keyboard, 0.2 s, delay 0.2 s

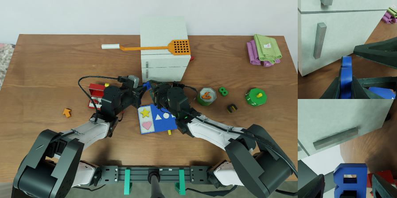R 23 656 297, -56 39 73, 3 89 -45, 49. L -15 652 289, 67 33 66, 74 -33 -59, 12. Camera 794, 1 94 34, 100 -1 0

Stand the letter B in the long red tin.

L> d1 x6
